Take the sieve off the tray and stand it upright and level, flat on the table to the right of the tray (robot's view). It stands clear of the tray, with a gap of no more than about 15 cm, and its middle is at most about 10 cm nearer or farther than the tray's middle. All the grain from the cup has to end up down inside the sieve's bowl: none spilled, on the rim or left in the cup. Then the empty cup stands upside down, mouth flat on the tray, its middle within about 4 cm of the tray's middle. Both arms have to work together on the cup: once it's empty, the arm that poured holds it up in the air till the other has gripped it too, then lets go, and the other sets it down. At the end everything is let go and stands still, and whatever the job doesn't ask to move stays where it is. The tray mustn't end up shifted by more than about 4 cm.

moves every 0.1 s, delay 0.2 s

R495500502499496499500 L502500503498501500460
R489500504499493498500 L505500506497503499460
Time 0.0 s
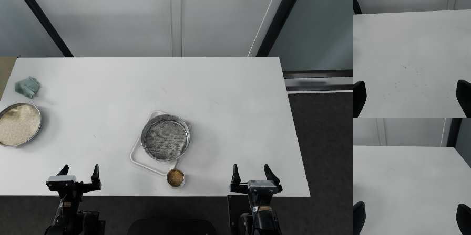C564 R562693294499525597600503501100 L414698294495538592600505504100

R479501507497487497500 L509500512494505499464
R471500510497483497500 L514496517493507498484
R463501511497479496500 L518494522492509498494
R459501511498478495500 L520493525492509497500
R456501510499477494500 L523495528491509497500
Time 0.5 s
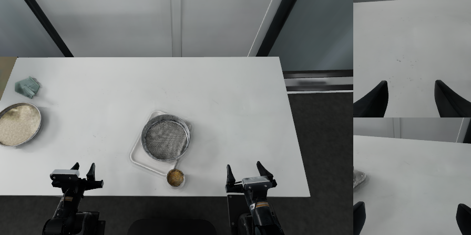C564 R555695295485532594599502515100 L417701297500548588600504498051

R455501508500477495500 L524496530491509497500
R468498506502484497500 L518496522495506498500
R469499504502483497500 L519498523494506498500
R465502502502481497500 L523500526492506498500
R461505498501479497500 L529501531490508498500
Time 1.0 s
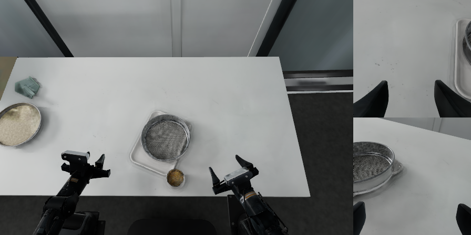C564 R539699298462538584590497543100 L425701306511560579599501486050

R472501498501482500500 L522499524495505499500
R472503496499481500500 L523500524494505499500
R471508491497478500500 L526504526492505499500
R467513486496474499500 L532503531490507499500
R470512483497473500500 L534507530489508499500
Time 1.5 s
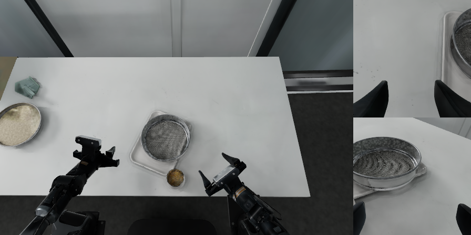C564 R527703297444542571576493565100 L435703316519570568597497477050

R474511483497474501500 L535510528488508499500
R478510482498475501500 L535510528488508498500
R481509482499476501500 L533509526489507498500
R487506487500482501500 L525507518491506499500
R490505489501485501500 L521506514493505499500
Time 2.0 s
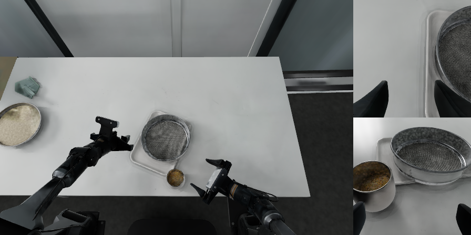C564 R518709290425547547552498585100 L447707327525580555595492469050

R492506491501487501500 L519506512493504499500
R492505493501489502500 L518505512494504499500
R493504494501490502500 L516504510495503499500
R494502496501492502500 L513503508496503499500
R495502497501493501500 L512503506496502499500
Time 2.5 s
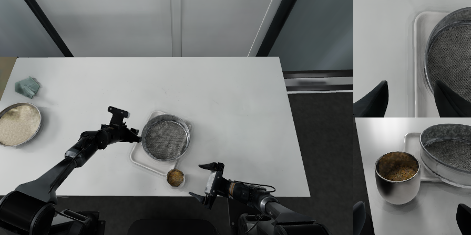C564 R514714284417548530534500594100 L454710334528585545592489464050

R496502497500494501500 L511502506497502499500
R496503497500494502500 L511502505497502499500
R495503497500494502500 L510502505497502499500
R496502498501495502500 L510502505497502499500
R497500500501497502500 L508501503498502499500
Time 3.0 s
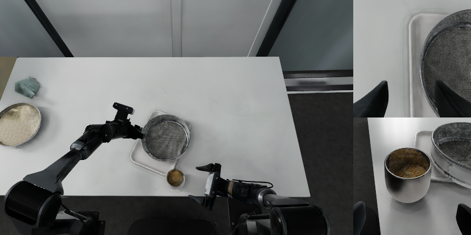C564 R513716282415548522527502596100 L457711336529586541592487462050

R497498500501498502500 L506500501
R498497501 L505500500
R498497501 L504500500
R498497501 L504500500
R498497502 L504499500
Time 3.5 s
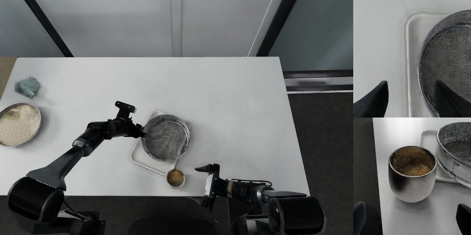C564 R513717282415548521525501597100 L458712337530587540591487461050

R499497502 L503499500
R499498501 L502500500
hold
hold
hold
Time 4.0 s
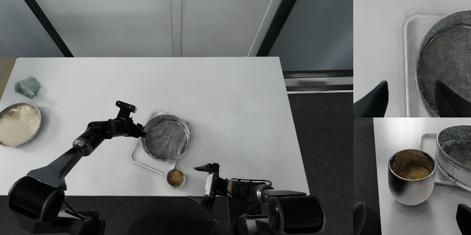C564 R512716282414547521524501597100 L459712337531587539591486461050

hold
R495501502 L503503501
R490503503 L507507502
R482506506 L511514505500501499500
R477509509 L514518509
R473512511500501499500 L513521514
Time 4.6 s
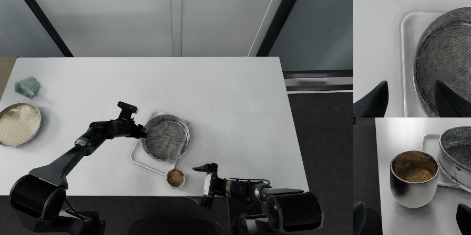C564 R510716282413546519522502597100 L460713337531588537590485460050

R472515512 L512522516
R472516511 L510523517
R473516510 L510523517
R478512508 L508518514
R482509506 L505514512
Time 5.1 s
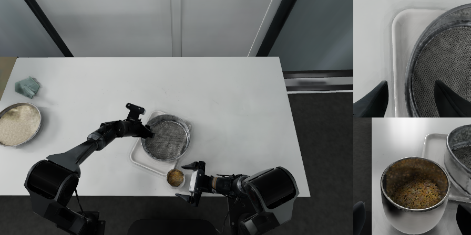C564 R499722285414548518522503598100 L465724340532588536590484459050

R489504504502501500460 L502507509502499500460
R494501502501501500460 L501502507502500500460
R498500502501501500460 L500499505502500500464
R499500501501501500460 L499498504502500500483
R499500501501500500460 L499498503502499500495
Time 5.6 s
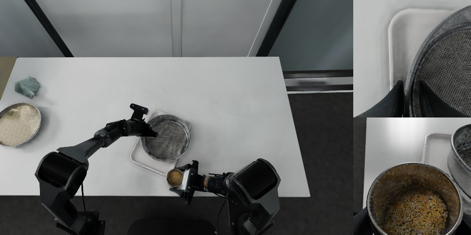C564 R494726287414548519523502597075 L468729343532587536590484459006

R499500501501500500460 L498498503501498500495
L499498503501498500495
R499492500 L499495502
R499485500499500500490 L499492502
R499473500 L500486502
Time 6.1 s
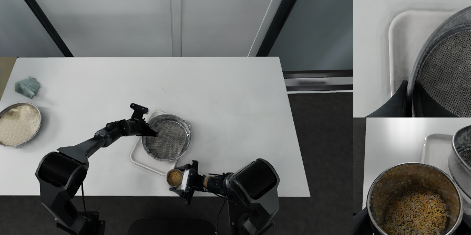C564 R494726287414548519523501597075 L467729343532587537590484460006

R498466500 L500481501
R498469499 L501480501
R499468499 L501478499
R499465499 L501477499
R500467500 L500478499
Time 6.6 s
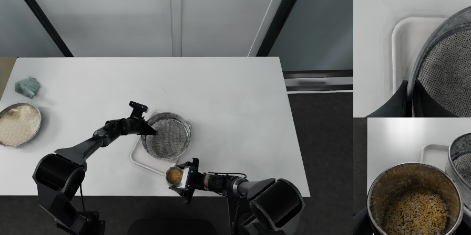C564 R494716287415549520523502597075 L467725344531587538590485460006

R501472501501500500490 L500480499
R501482501 L500486499
R501489502 L500490499
R500493503 L500493500
R500494503 L500493500
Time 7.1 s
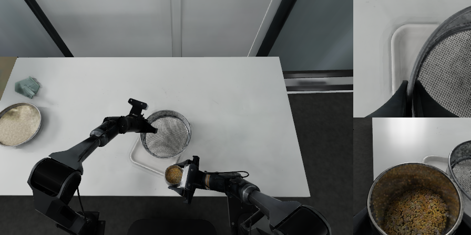C564 R494708286415549519522501598075 L467720344531587537590485459006

R499493503 L500493500
R499493503 L500494500
R500494502 L500495500
R500497501 L500497500
hold
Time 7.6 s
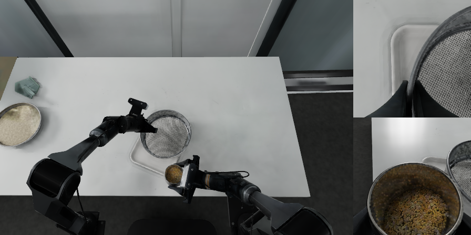C564 R494707287415549519522501597075 L468719344532587537590485459006

hold
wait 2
L510499502500502500495
L519498504500504500495
L532499506500507500495
L540502505500508501495
